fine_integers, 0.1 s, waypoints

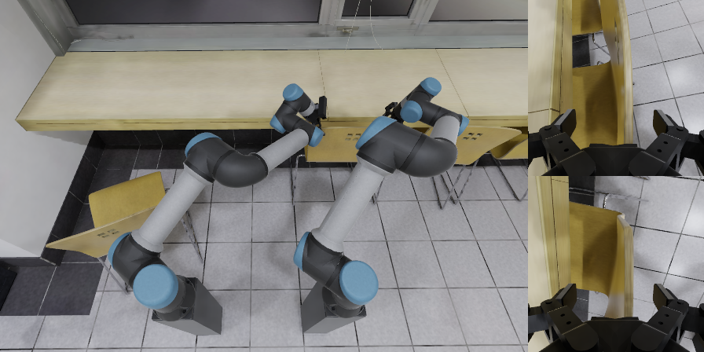R 734 -613 85, 18 22 -96, -97 -11 -20, 85. L 740 -316 85, 8 -60 -80, -97 15 -21, 85. Camera -187 -21 1090, 54 0 -84, -2 -100 -1
73362,-61312,8456,-21532,18770,179,8477,73972,-31597,8491,16889,-21081,7823,8485

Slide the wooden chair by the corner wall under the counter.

73207,-61117,11639,-21518,18798,255,8495,73987,-31522,11676,16832,-21124,7752,8500
